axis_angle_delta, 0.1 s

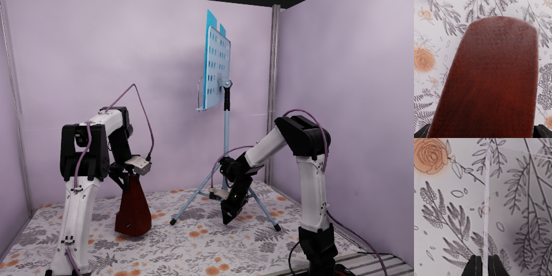R 332 -170 42, 23 25 -94, 69 -72 -2, 2. L 407 159 198, 6 -19 -98, -76 63 -17, 53. Camera -486 170 531, 93 -30 -20, -31 -95 0

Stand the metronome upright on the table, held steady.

right position: 0.3 0.0 0.0; rotation: 0.35 -0.89 0.29 0.7; gripper: 0.0
left position: 0.2 0.0 -0.5; rotation: 0.30 0.95 0.07 0.8; gripper: 4.2
